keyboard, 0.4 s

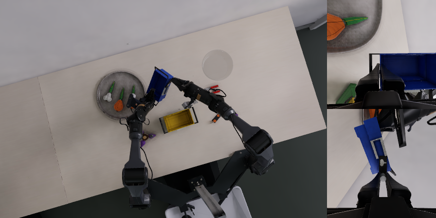R 59 1292 182, -80 32 50, -43 -90 -11, 13. L -52 1383 116, 30 80 51, 33 -59 74, 3. Camera 1481, 0 100 4, 100 0 0

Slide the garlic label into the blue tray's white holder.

R> a7 r7 s4 i5 q4 l6 x13 L> x3
